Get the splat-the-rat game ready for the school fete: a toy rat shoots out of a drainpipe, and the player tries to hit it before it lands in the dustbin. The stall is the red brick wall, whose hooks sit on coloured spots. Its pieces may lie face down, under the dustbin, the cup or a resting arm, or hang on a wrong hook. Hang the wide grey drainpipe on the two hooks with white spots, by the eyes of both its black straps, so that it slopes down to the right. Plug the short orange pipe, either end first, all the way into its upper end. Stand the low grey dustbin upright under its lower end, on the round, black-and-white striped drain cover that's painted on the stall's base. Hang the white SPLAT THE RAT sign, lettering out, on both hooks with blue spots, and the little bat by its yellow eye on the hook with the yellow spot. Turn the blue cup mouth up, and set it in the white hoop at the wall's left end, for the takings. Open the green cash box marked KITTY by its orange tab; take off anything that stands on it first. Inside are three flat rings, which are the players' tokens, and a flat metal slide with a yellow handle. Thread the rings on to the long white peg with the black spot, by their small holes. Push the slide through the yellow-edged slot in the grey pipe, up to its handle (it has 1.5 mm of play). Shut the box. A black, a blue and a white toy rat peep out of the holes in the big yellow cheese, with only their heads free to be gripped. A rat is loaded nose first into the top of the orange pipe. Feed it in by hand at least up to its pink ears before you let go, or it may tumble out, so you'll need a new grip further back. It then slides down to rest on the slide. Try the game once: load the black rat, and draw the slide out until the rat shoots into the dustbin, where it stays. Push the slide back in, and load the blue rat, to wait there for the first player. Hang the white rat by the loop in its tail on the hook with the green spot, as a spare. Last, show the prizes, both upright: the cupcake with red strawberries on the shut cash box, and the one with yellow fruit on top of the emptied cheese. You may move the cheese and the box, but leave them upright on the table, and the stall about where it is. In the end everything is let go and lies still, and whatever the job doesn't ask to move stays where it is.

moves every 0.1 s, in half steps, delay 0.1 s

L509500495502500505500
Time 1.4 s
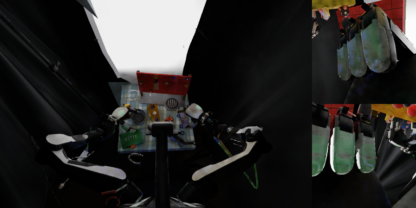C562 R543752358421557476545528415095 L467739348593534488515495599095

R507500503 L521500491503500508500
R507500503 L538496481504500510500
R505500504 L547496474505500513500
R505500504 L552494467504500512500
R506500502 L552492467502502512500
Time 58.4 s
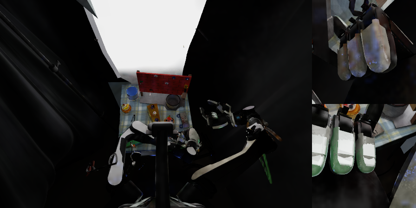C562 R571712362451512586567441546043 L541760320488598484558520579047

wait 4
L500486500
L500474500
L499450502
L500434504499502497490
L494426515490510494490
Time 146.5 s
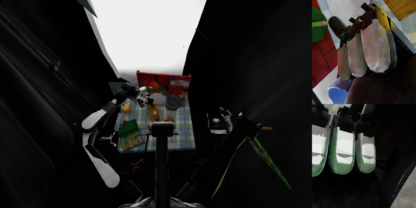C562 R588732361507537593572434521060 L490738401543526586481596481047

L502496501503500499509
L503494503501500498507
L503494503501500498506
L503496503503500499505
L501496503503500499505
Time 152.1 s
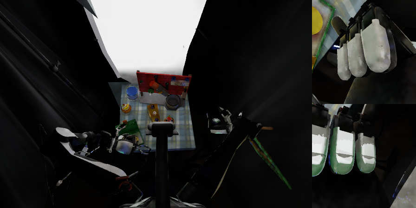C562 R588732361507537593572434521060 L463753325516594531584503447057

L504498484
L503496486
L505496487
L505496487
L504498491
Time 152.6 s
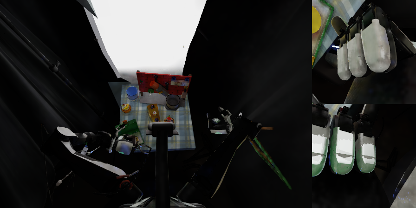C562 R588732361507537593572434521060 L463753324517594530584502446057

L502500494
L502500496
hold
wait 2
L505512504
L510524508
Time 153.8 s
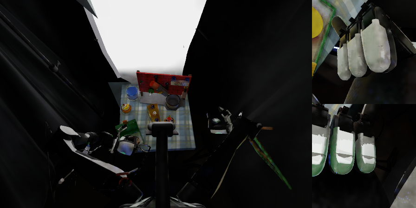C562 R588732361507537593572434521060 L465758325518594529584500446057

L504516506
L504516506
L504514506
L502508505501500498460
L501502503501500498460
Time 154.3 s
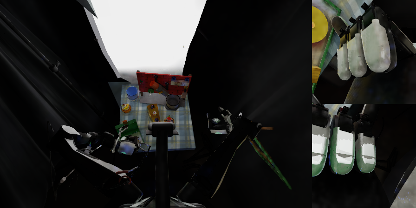C562 R588732361507537593572434521060 L466761325518594529584500446054

L499502502500500500460
L499500502500498500464
L501500503500498500464
L500500500500500500464
hold
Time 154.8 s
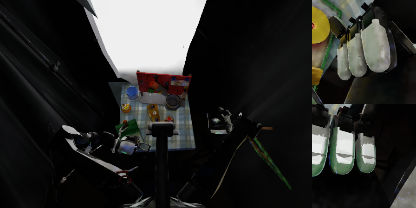C562 R588732361507537593572434521060 L466761326519594529584500446040

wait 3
L500486500
L500472500
L500450504504504502490
L501434507507506503490
L505434519517516507490
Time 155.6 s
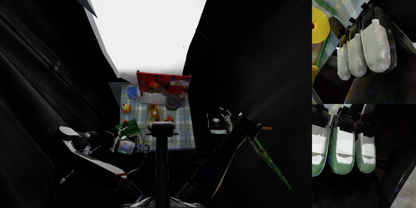C562 R588732361507537593572434521060 L466756326518594529583501445040

L508442527524522510490
L512452539532526511490
L515458543533526509490
L515462547533526509490
L516466550533526509490
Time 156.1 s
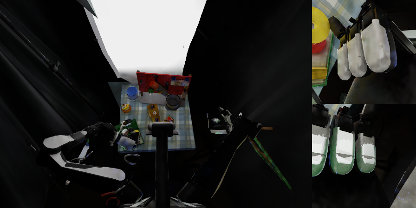C562 R588732361507537593572434521060 L469745332518588543570520431040

L517468553534526512490
L522470552532524511490
L524472551532526511490
L524474553531526513490
L523478555531524515490
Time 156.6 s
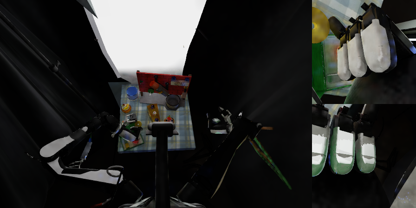C562 R588732361507537593572434521060 L472738344520576562551546427040

L525476554531524515490
L525478554530524517490
L527480555528524516490
L527482555528524516490
L527482555529524519490
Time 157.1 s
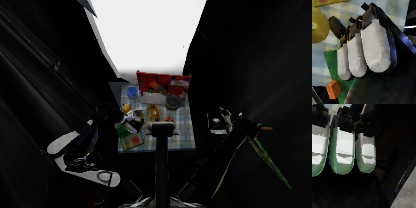C562 R588732361507537593572434521060 L477734357523562575529569434040

L527484555529524519490
L527488555529524519490
L527492555529524519490
L527496555529522519490
L527500555530522517490
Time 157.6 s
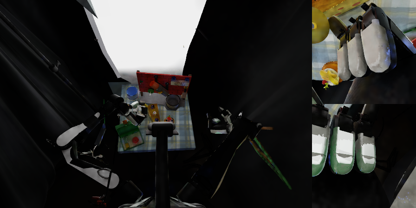C562 R588732361507537593572434521060 L482731370530547583504587450040

L527502555530522517490
L520502536520512510490
L518506531514510508490
L518510531514512508490
L514512534516510509490
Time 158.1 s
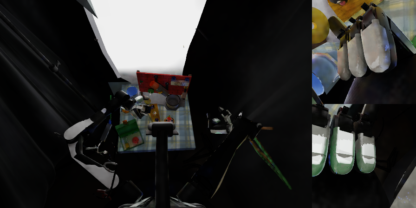C562 R588732361507537593572434521060 L486732380537534586489594468040

L513510527512508507490
L509506515507506505490
L507506514506504502490
L505506513506504502490
L505508515505504504490
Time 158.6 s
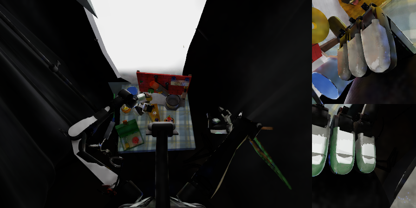C562 R588732361507537593572434521060 L488733385541529587483596476040

L505508515505504504490
L505508515506504502490
L505506513506504502490
L503504508
L501502503
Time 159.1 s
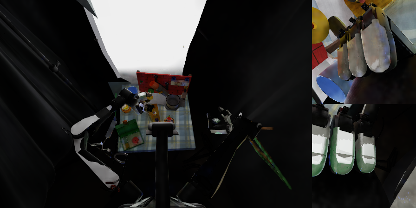C562 R588732361507537593572434521060 L489734388543526587480596481040

hold
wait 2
L497502503497498501490
L496504505494498500490
L496504509
L499504513497498501490
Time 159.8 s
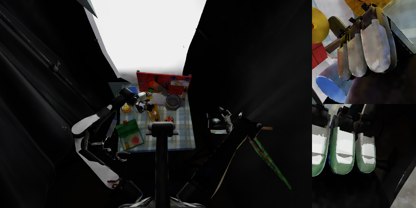C562 R588732361507537593572434521060 L489735389543527586480596480040

L501502509
L503500503
hold
hold
hold
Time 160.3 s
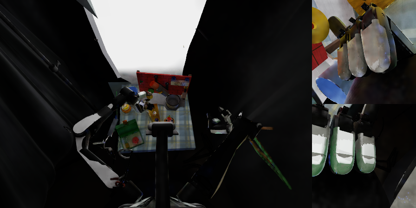C562 R588732361507537593572434521060 L489736390542528586480595478040

hold
L501498503
L501498507499500497490
L502498510
L501500513
L503502514
L501502513
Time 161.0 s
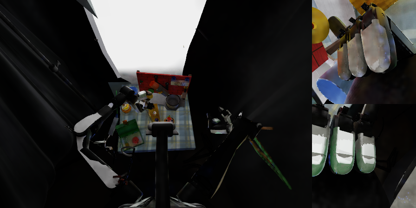C562 R588732361507537593572434521060 L489736392543529586481595477040

L499504513
L501504513
L501502513
L501502513
L502504516
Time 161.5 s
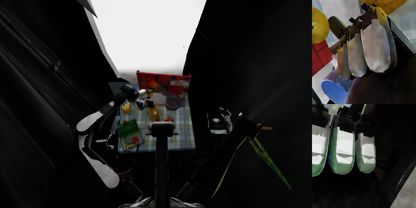C562 R588732361507537593572434521060 L489736395542528586481596478040

L502504516
L502504516
L500504515
L500504515
L501504513
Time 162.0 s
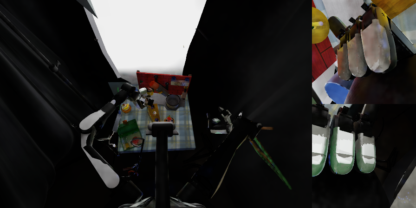C562 R588732361507537593572434521060 L490737398542528586481596478040

L502504512
L500502506
hold
hold
hold
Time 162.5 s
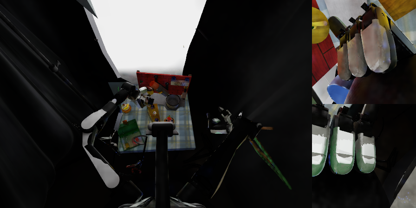C562 R588732361507537593572434521060 L490737400542528586481596478040

L499502502500500500523
L499502502500500500523
L500500500500500500519
L500500500500500500512
L500500500500500500508
L500500500500500500507
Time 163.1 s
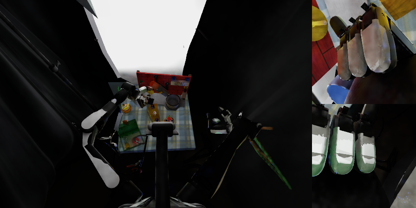C562 R588732361507537593572434521060 L490737400542528586481596478051

L500500500500500500506
L500500500500500500505
L500500500500500500505
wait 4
L494496489
L488492478
L481486457
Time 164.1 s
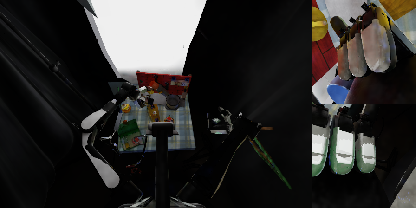C562 R588732361507537593572434521060 L490737398542528586481596478053

L468482446498498499500
L464474435490490492500
L460472434485484485500
L472480454487488488500
L473484456486484488500
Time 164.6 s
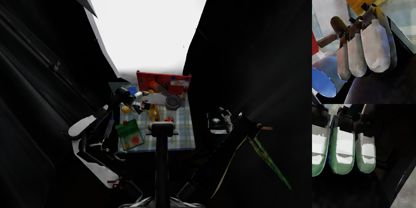C562 R588732361507537593572434521060 L484733386539532586488595470053

L475484451481478483500
L480486438477478477500
L477492441474476479500
L478496443474476479500
L480500444476476479500
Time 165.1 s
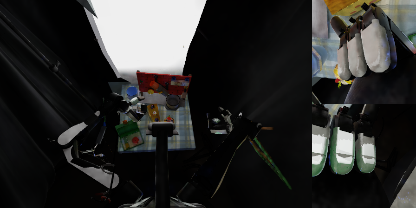C562 R588732361507537593572434521060 L480730374529542586509588454053

L480504444476476479500
L480506444476474479500
L480512444475474481500
L480514444475474481500
L479518446473472480500
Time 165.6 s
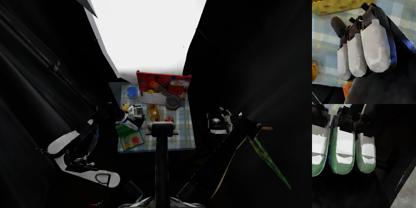C562 R588732361507537593572434521060 L477732361520556581535573441053

L478518448473472480500
L478520448475472483500
L478520448474472485500
L478522448474472485496
L480522449474470485500
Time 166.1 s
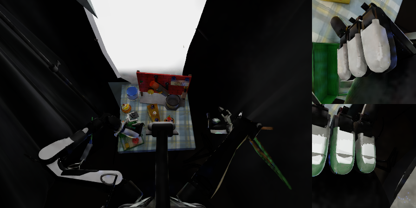C562 R588732361507537593572434521060 L473736348513570570559551438053

L479524450472470489500
L482524449472470489500
L483526452472470489500
L482528454472470490500
L483530456472470490500
